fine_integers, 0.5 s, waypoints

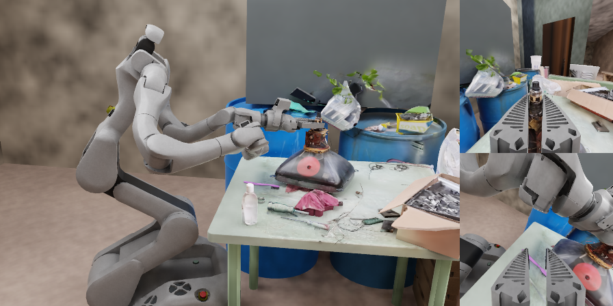R 383 -89 169, 19 84 -52, 93 2 37, 45. L 675 -18 263, 99 6 -13, 6 -100 0, 34. Base. Camera -2 -1832 827, 15 93 -34, 99 -16 0
38334,-8873,16898,-15060,-18855,-12261,4470,67450,-1762,26338,-23297,-715,-20419,3440,0,0,0

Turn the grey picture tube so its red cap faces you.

38330,-8896,16879,-15061,-18862,-12260,4541,67903,-1568,26359,-24498,1990,-21397,0,0,1,3
